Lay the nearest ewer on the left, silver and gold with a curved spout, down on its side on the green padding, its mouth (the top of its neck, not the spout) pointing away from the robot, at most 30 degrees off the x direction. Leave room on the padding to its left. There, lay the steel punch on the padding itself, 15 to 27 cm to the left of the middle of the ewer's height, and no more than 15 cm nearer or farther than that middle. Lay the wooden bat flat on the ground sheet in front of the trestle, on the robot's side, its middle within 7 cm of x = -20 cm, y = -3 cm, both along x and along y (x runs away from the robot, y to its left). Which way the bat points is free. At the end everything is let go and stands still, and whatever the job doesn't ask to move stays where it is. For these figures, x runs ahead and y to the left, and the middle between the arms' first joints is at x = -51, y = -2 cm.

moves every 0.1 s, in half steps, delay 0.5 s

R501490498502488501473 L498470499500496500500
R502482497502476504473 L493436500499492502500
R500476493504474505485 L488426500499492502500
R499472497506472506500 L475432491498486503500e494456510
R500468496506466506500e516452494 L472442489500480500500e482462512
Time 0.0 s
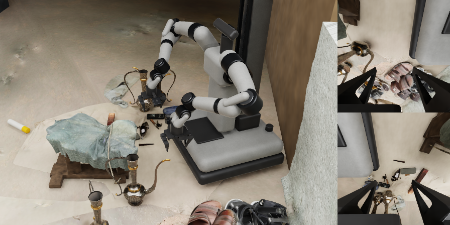C535 R479788669502600500406502466090e509699738 L510787586499600501594500533089e578699550

R500464496505462508500e520448494 L446452480497472505500
R489460495503464509500 L437468483498468503500
R492462495506462509500 L434482484499466502500
R498468499507464507500 L438486486501466503500
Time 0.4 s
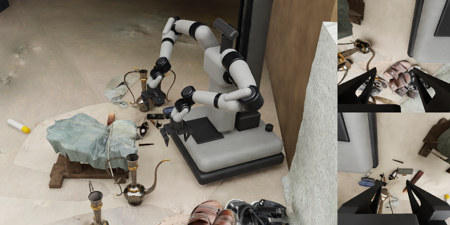C535 R479784667499600503413501450062e511695738 L510777586502600503591497541089e577696551

R502468497506464506500 L439488487501466503500e441516510
R499466497506464506500e524462496 L440490485500466500500e439514513
R499468497505464508500e525460495 L437488483500466500500
R493464493504464512500 L430484486500466504500
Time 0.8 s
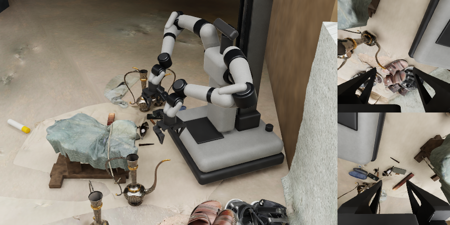C535 R479777666493600505430499429062e514688738 L499770580501600500579499562089e570695552

R497466482501462513500 L437496488499466502500
R505474482501462510500 L441504488501466498500
R507478478501462510500 L436498485499466502500
R503478476499464513500e513478491 L433494486498466503500
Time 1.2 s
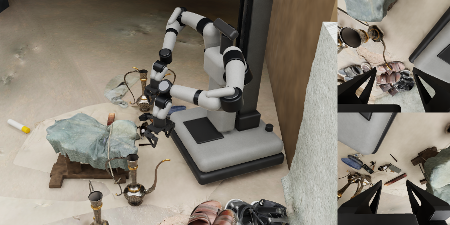C535 R481772666490599507450501413062e518683738 L487768575501600500560499580089e558699554

R506478473499464513500e512474489 L433496486498466503500
R503476473500462514500 L432498487499466502500
R500474471499462513500 L434500488499466502500
R505480474498464511500 L439498492501468503500e439482565
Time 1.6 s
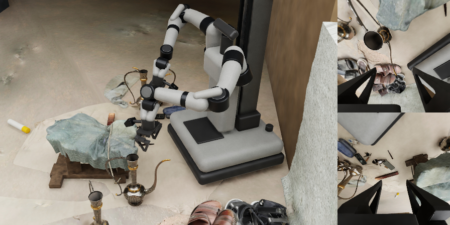C535 R481766661480598504476499403062e521679737 L476771571502600501536498593089e546702559

R503486481499478509500 L457494501501482503500e459474552
R506486480499476509500e508480488 L474486507
R509482475498466511500e511476486 L485488509
R501484484499476509500 L493494503
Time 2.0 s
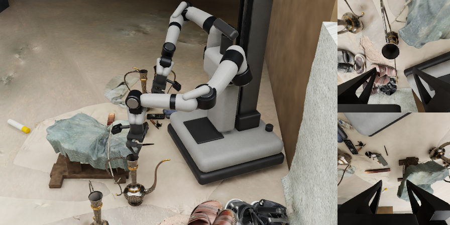C535 R483762657472596497502498400062e523675736 L465772565503600500510500600089e535702567

R497486486499482509500 L494494501e497474515
R501488487500478507500 L494494501e497468519
R504488483500476507500 L490486505
R500490488500486504500 L488488507
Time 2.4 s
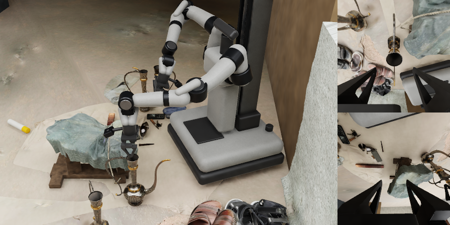C535 R485759652468594490522497403062e524673735 L460772566502600500502500600089e529700574

R501494491500488504500e509482487
R503492492500486504500e510480485 Le497478519
R500490493501486506500 Le496476521
R497490491500488504500 L498494499
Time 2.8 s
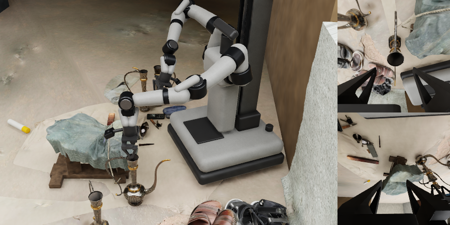C535 R485757649465592485535498406062e525671734 L460771565502600499501501600089e528698576

R499492490500488504500 L497494498
R498492492500486504500 L502502497
R500494496501490503500 L502502497
Re506488490 L502502497e496484517
